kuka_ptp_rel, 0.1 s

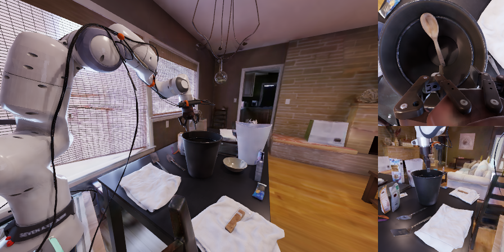R joints -26 18 35 -97 -26 111 -35, 647 5 318, 6 -22 -97, -80 57 -18, 55. Camera 89 -526 510, 69 69 -22, 70 -71 1

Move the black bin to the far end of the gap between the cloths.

PTP_REL {A1 0.35, A2 -1.05, A3 0.01, A4 -1.45, A5 -0.07, A6 1.01, A7 1.50}
GRIP(55.3)
